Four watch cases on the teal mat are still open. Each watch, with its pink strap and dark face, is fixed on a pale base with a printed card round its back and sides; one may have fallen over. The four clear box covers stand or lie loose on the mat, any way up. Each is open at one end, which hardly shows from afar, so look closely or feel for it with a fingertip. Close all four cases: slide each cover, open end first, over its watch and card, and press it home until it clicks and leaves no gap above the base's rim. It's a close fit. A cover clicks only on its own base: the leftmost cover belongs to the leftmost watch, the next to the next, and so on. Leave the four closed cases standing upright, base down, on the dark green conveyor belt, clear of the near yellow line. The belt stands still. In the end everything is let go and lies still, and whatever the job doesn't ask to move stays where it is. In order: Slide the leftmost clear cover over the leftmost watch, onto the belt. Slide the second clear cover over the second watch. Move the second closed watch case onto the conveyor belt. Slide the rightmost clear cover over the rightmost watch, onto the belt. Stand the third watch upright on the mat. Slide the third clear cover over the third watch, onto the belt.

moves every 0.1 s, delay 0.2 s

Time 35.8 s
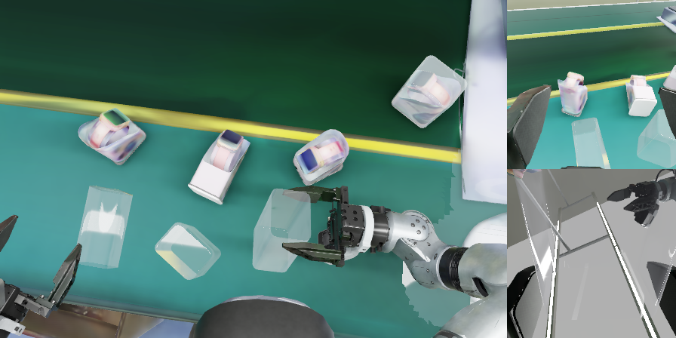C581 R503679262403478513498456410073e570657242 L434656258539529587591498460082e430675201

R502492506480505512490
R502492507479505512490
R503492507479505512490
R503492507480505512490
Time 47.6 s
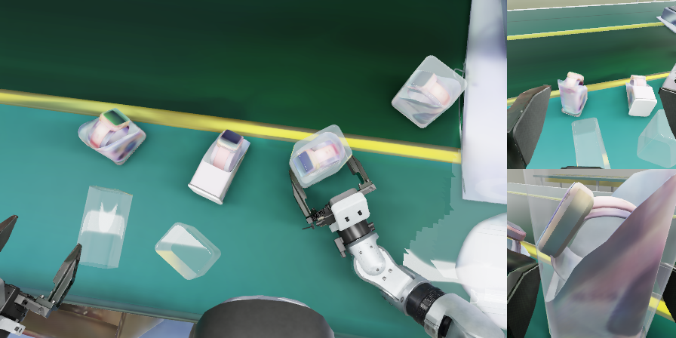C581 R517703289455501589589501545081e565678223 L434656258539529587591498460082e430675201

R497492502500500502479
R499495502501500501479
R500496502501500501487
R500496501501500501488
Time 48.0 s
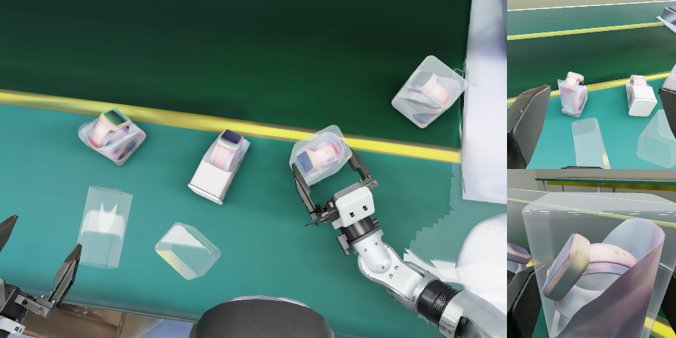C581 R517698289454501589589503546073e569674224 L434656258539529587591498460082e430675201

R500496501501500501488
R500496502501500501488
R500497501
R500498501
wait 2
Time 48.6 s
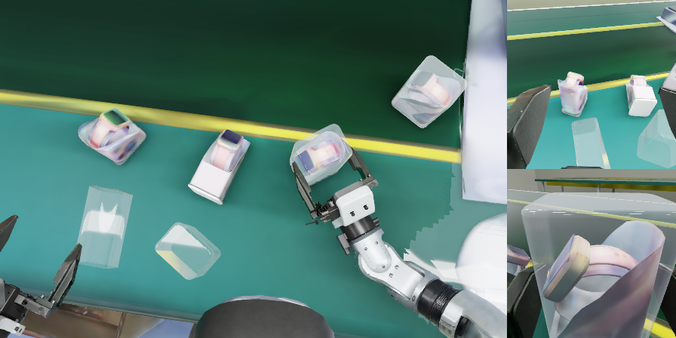C581 R517697290454500589589503546073e569674224 L434656258539529587591498460082e430675201

R499506498499500497490
R499513497498500494490
R501521495496500493490
R502526494494500493490
R504531493492501493490
R505535491490501491490
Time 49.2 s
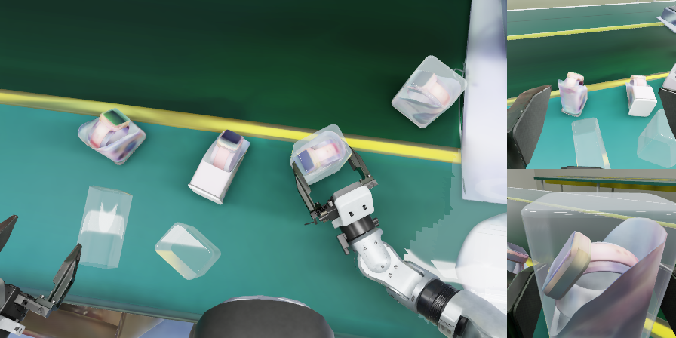C581 R517698290454501589589502546073e569675224 L434656258539529587591498460082e430675201

R505534491490501492490
R505536490490501491490
R505535491490501491490
R505534491490501490490
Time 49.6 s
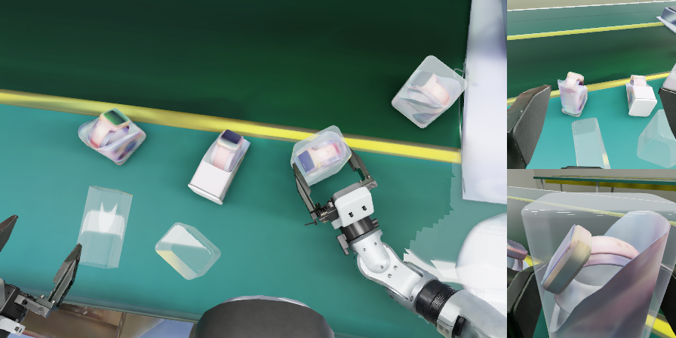C581 R517699290455501589589502545073e568675224 L434656258539529587591498460082e430675201

R502519495494500494490
R498504498499499497490
R497493499501499498490
R496485500502499499490e504498496
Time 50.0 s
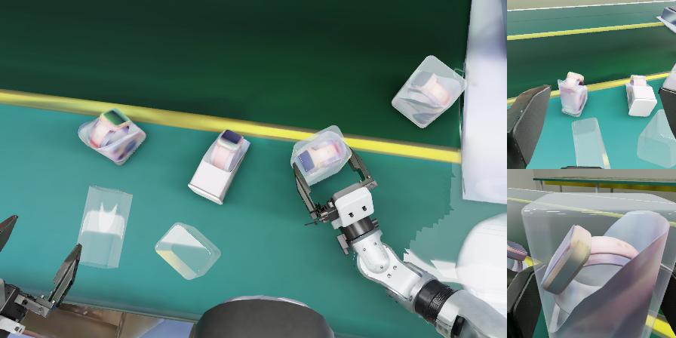C581 R517699290455500589589502545073e568675224 L434656258539529587591498460082e430675201

R497478500e507494496
R498471501503499501490
R498480500
R498491500
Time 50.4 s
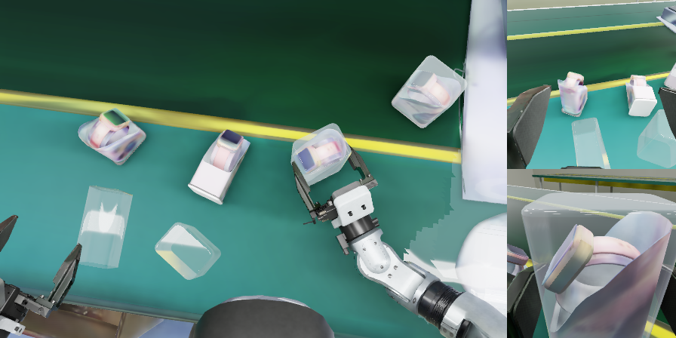C581 R517695290454501589589500546073e569674223 L434656258539529587591498460082e430675201

R499497500
hold
hold
hold
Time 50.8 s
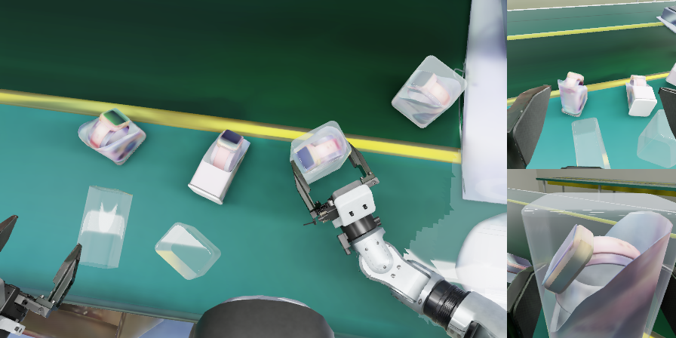C581 R516692290453500588588500547073e571672223 L434656258539529587591498460082e430675201

hold
R501500515
R503501530
R504503530
R506504532500501500490
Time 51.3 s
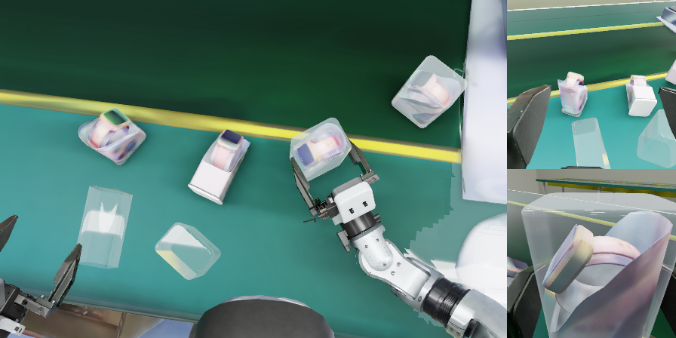C581 R516691292453500588588500547073e570672225 L434656258539529587591498460082e430675201

R506503535
R506500531
R508501532
R507500534
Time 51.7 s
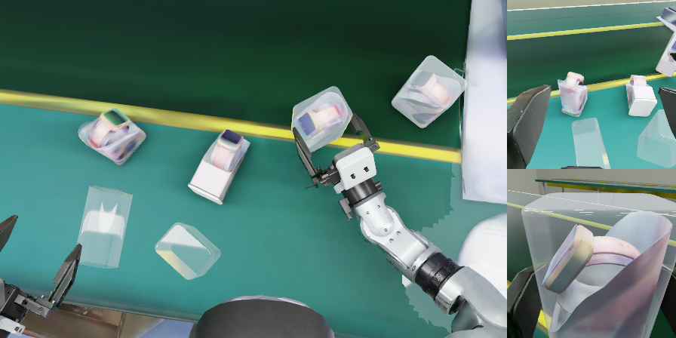C581 R517692304453500588588499547073e566674231 L434656258539529587591498460082e430675201

R506499532
R508502528499502501490e484505511
R507505524e483506510
R506505523
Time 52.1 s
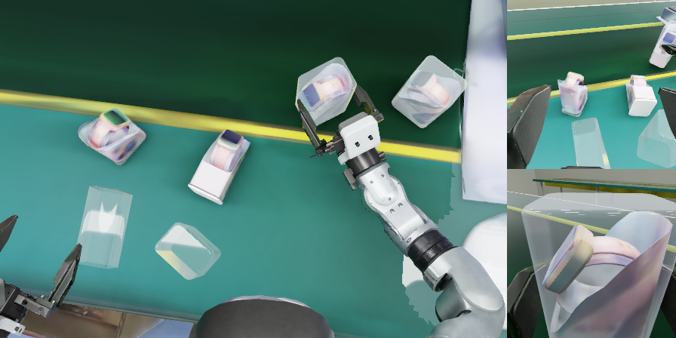C581 R519692314453500588588500547073e562674236 L434656258539529587591498460082e430675201

R507503520
R504505512
R503506507
R501507503
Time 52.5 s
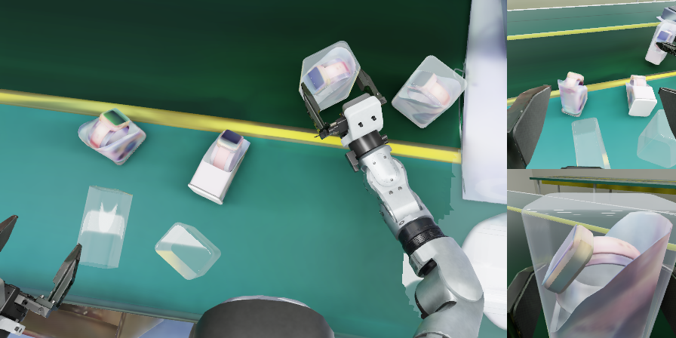C581 R521695320454501589589501546073e557676239 L434656258539529587591498460082e430675201

R501505503
R499504502
R499504502
R499504501
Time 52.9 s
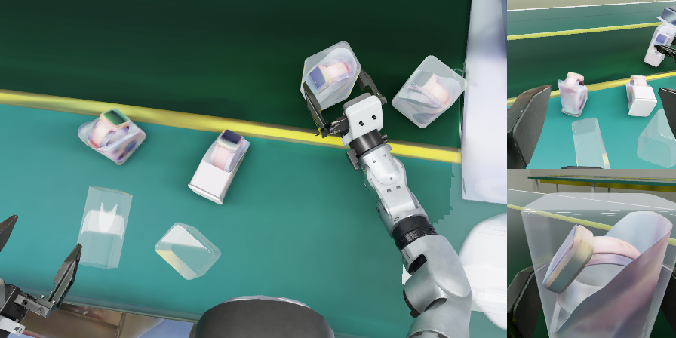C581 R522698321455501589589502545073e553677240 L434656258539529587591498460082e430675201

R499501501
R499499501
R498498502
R498498502
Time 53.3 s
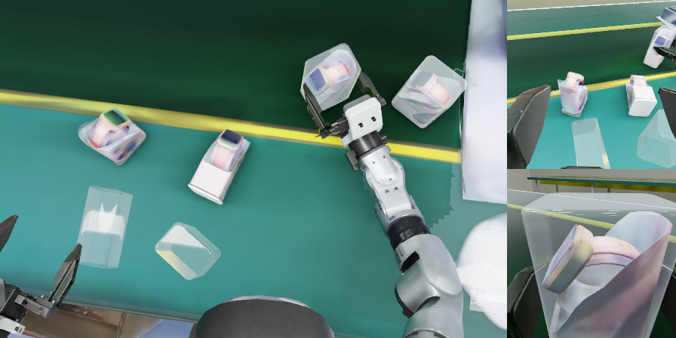C581 R522700321455501589589502545073e551678241 L434656258539529587591498460082e430675201

R498498501
R498498501
R498499500
R498499500
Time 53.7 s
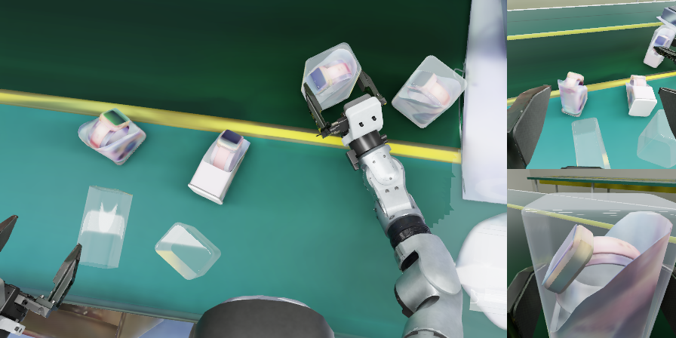C581 R522700321455501589589501545073e551677241 L434656258539529587591498460082e430675201

hold
hold
hold
hold
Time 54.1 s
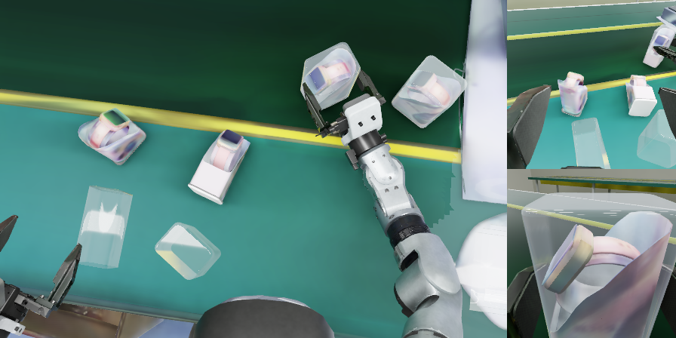C581 R522700322455501589589501545073e551677241 L434656258539529587591498460082e430675201

R499500500500500501514
R500499500500500500510
R501500501500500500508
R502504500
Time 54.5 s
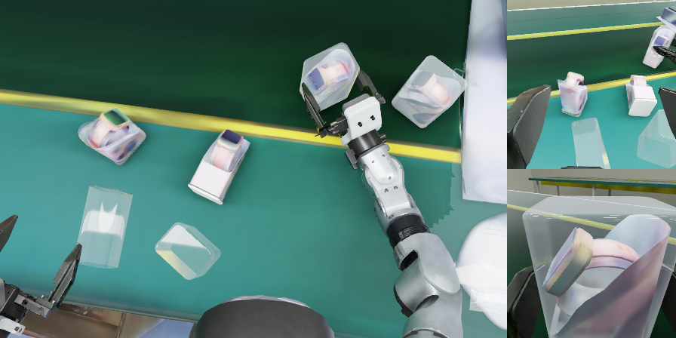C581 R521699322454499589589501546077e551677241 L434656258539529587591498460082e430675201

R502505500
R502502500
R501502500
hold
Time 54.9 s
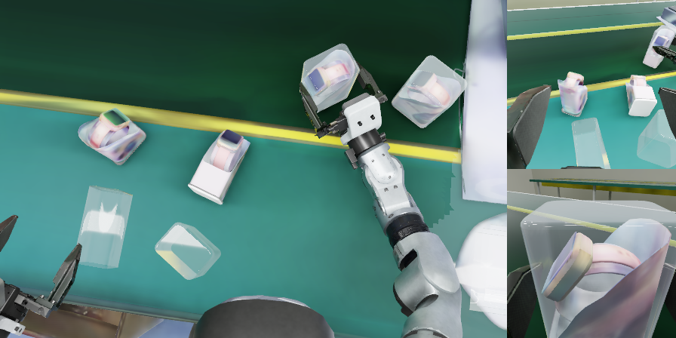C581 R521699322454500589589501546081e551677241 L434656258539529587591498460082e430675201

hold
hold
hold
R501500497 L502504504500505506500
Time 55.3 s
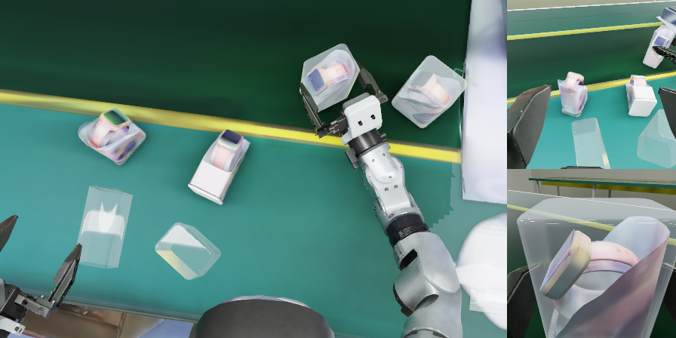C581 R521699322454500589589501546081e551677241 L434656258539529587591498460082e430675201

R502500495 L505508508501511512500
R502499494 L506511510501515517500
R502500494 L506512510502516518500
R502501494 L506513510502516519500e499492488
R502501494 L506513510502516519500e498489488
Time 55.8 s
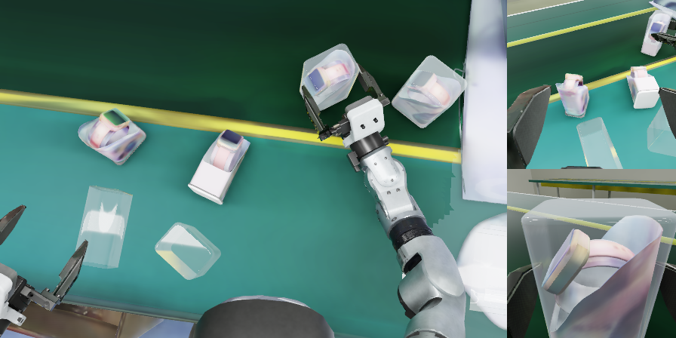C581 R522699320455499589589502545081e552678240 L436659260546533583585510449082e430674200

R502501494 L507512509502517518500
R502501493 L508509510504518517500
R502501493 L506512508503517517500
R502501493 L505513508503516518500e493488498
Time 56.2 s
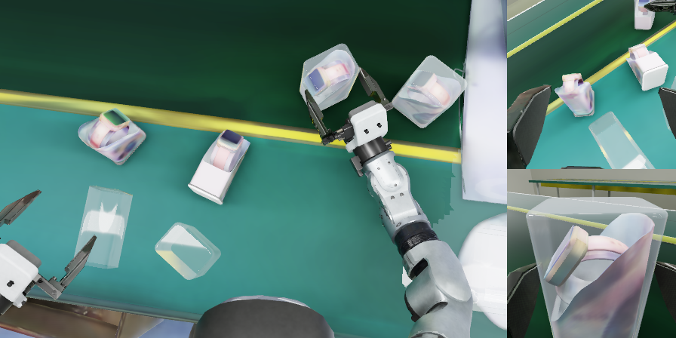C581 R523699319455499589589502545081e555678238 L438663263553542574570528434082e429672197

R502501493 L505513507503516518500e492485497
R502501493 L505512507503517518500
R502501493 L504510507505517517500
R503500492 L503512506504517517500
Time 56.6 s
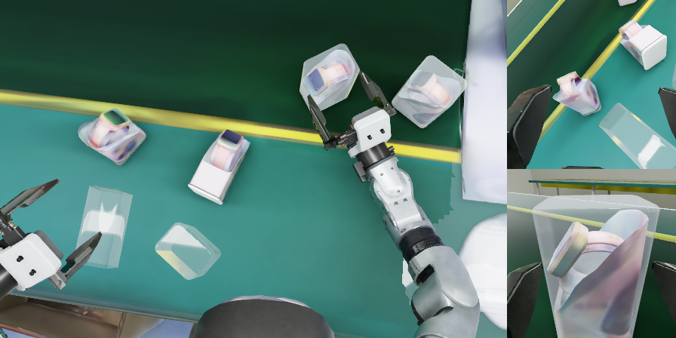C581 R524699317455499589589503545081e557678236 L439668266556552564548542423082e427668198

R504501491 L503513506503517517500e491485505
R504501490 L503513506503517518500e490480505
R503501490 L503513506503517517500
R503500490 L503511506505517516500
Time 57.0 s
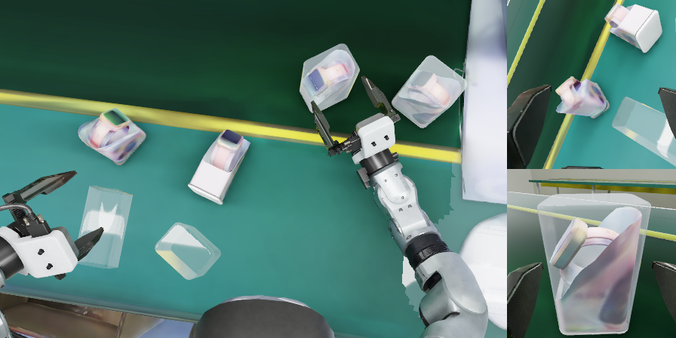C581 R526699314455500589589502545081e559678234 L440673268557561555522552418082e424666201

R503498491 L502511506504517516500
R503498491 L502512505504518517500e492482511
R504497492 L501512504503518516500e492479511
R504497492 L501512504504518516500
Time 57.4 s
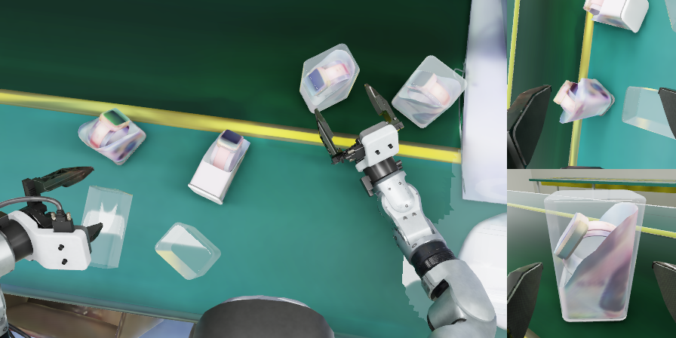C581 R527699311455500589589502545081e562677232 L441678270554571546494557418082e422661205

R505494492 L501510506505517515500
R506493491 L501510506505517515500
R506490492 L501510505504517515500
R506488494 L500510504503517515500e497485514
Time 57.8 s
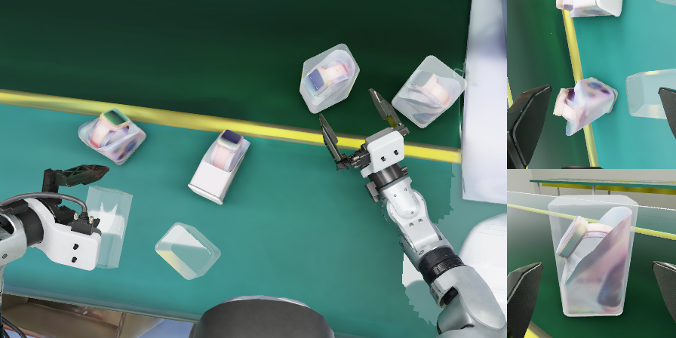C581 R529697309454499589589502546081e564676230 L442683271548579537466556424082e420655209

R504490496 L500506502502512510500e498486509
R506489498 L500505502503512510500
R507487498 L500505503504513510500
R507488499 L500503504504512509500
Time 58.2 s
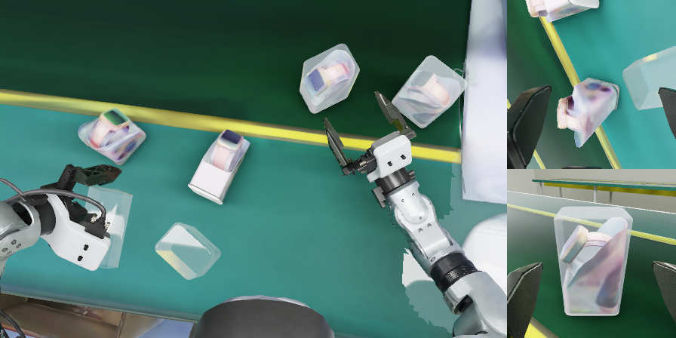C581 R530694306453500588588501547081e568673228 L442686271541586530444550434082e419651214

R506488499 L499505503503512510500
R507486499 L498506503503514511500
R507489500 L499503503503511509500
R506488500e505496494 L498504502502512510500
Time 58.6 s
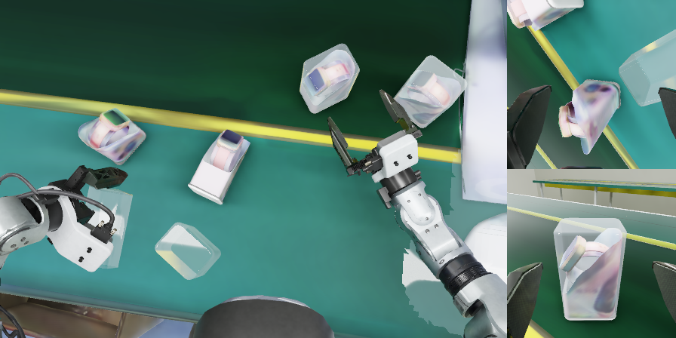C581 R531690306453500588588501547081e571671227 L441689272535589527430545444082e419649217

R506486500e505496494 L498505502502514511500
R506487500 L498503502502512509500
R505486500 L497505499502512509500
R506486499 L497505499503514510500
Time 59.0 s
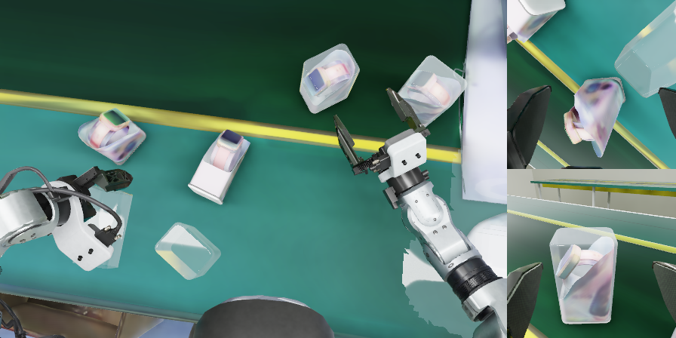C581 R533686306454500589589502546081e573669226 L441691273528593525417536458082e419646220

R507488499 L498502502503512508500
R506488499 L497503500502512509500
R507487500 L496503499502512509500
R507486500 L496503500503512509500
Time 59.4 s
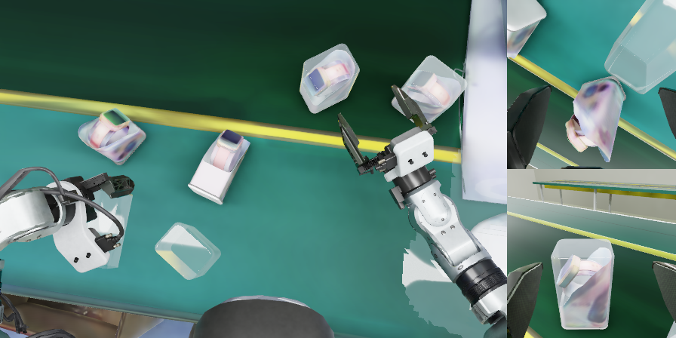C581 R534682305453500588588501547081e575666225 L439693272522595523409528471082e419646222

R507487500 L497503500503512508500
R506488500 L497502500503511507500
R507488500 L497501500503511507500
R506489500 L498501501503510506500
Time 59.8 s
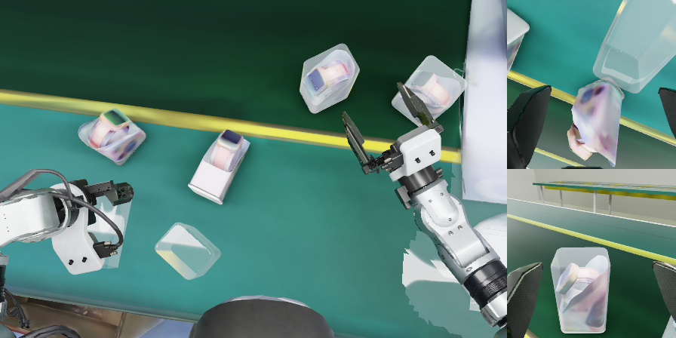C581 R535678305453500588588502547081e576664225 L438695271515596522403519483082e419647223

R506490500 L498499502503509505500
R505491500 L498499502503508505500
R505491500 L498499501503507505500
R506492500 L499499502503507504500
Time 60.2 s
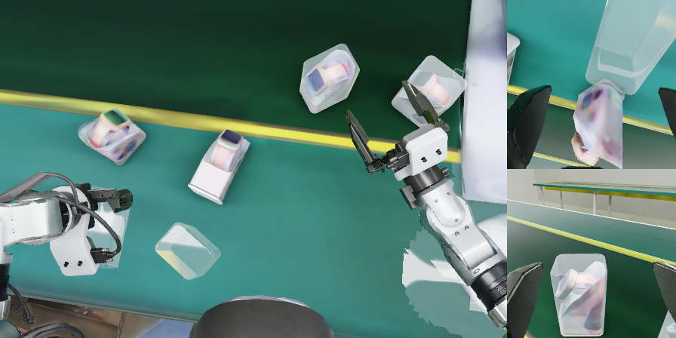C581 R536675305453500588588502547081e577661224 L436696271511597521401512494082e420649224

R506493501 L499497503504506503500
R505493501 L499497503503506503500e500494499
R504494501 L499497503503504502500e500491499
R504493500 L498497503503504503500
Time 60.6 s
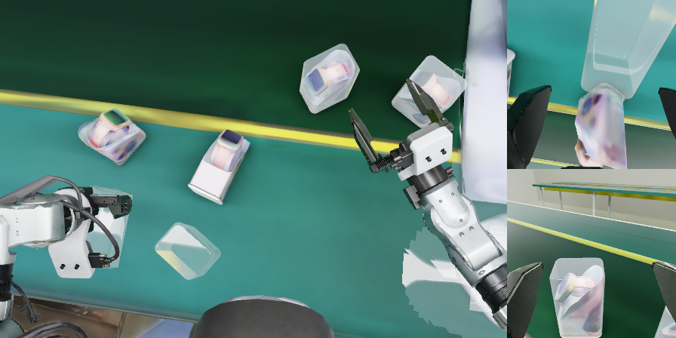C581 R536674304453500588588502547081e578660224 L436698270508597521400508502082e420650224

R505493500 L500499503503504502500
R505493500 L499497504504505503500
R505493501 L499497503503505503500
R505493501 L499497504503505503500e500494499
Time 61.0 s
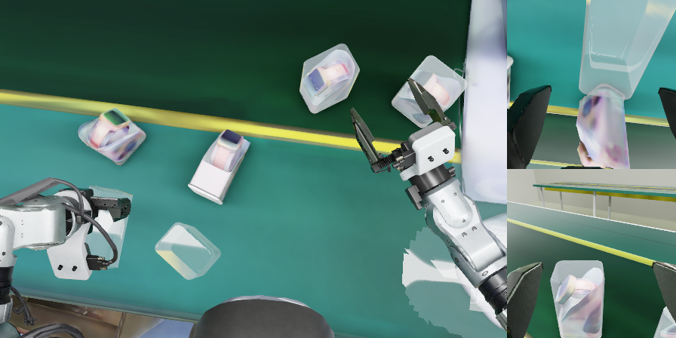C581 R537672304453500588588502547081e579658223 L435698269506597522400505507082e419648223

R505493501 L499497503503505503500e500491498
R505493501 L498498503503505503500
R505493500 L499498503503505502500
R505494500 L498496505504504502500
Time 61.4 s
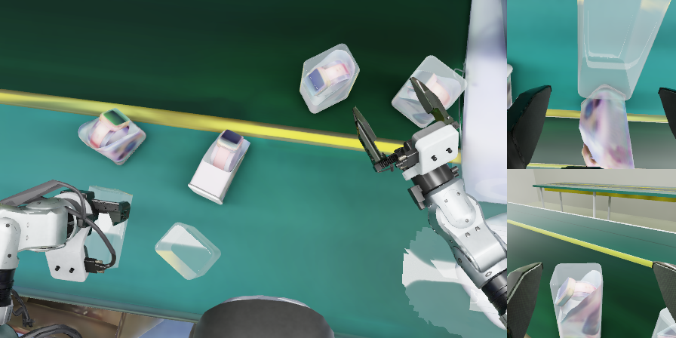C581 R537671304453500588588502547081e579657223 L435699269504597522401502512082e419648223

R504495500 L499496504503503501500e500494499
R504497501 L500495505503502501500e500492499
R504497501 L500495505503501501500
R504498501 L502496505503500500500
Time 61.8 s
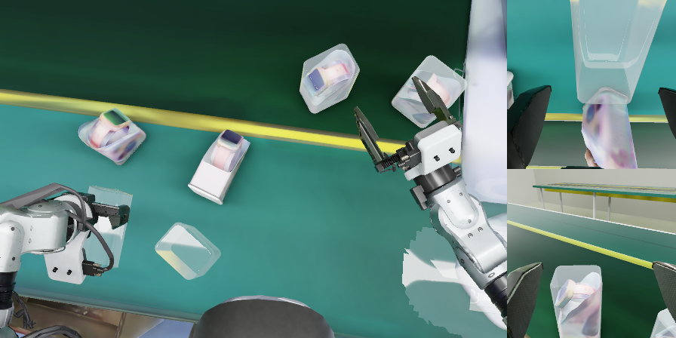C581 R537670304453500588588502547081e579656223 L434699268504597523401500516082e419648223

R504498501 L501496505
R503498501 L500496504
R502499501 L500497502
hold
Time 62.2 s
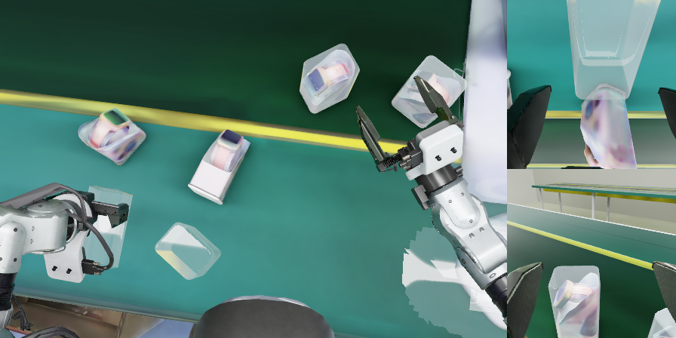C581 R538669304454500589589502546081e580656223 L434699269503597524401499517082e419646222

hold
hold
hold
hold
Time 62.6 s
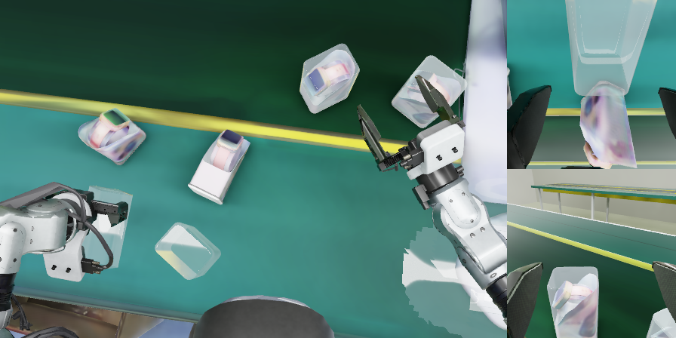C581 R538669304454499589589502546081e580656223 L434698270502597525401498517082e419646222

L500506502498500500500
L500512503496501500500
L499517502494500500500
L497520498493499501500
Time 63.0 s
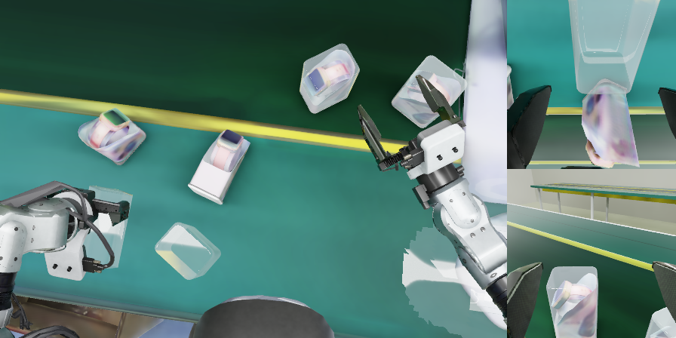C581 R538669304454500589589501546081e580656223 L435698271503597526402499518082e420646223

L497519497492500501500e502504510
L496513497495500501500e501499506
L496512497495500501500
L498512498496499501500
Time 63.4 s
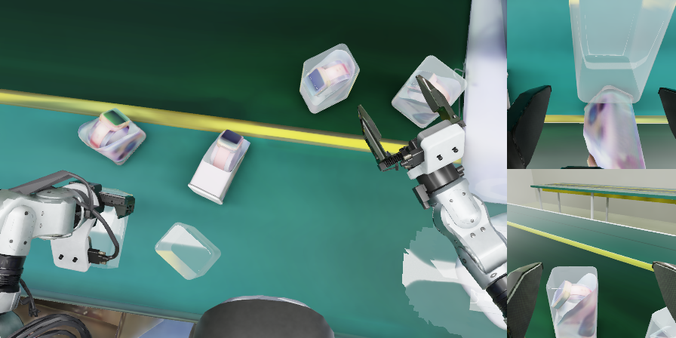C581 R538669304454500589589501546081e580656223 L435702272504598521402500518082e420648227

L500510501496500501500
L498510500496500502500
L498509500496500501500
L498509500496500501500e502498507
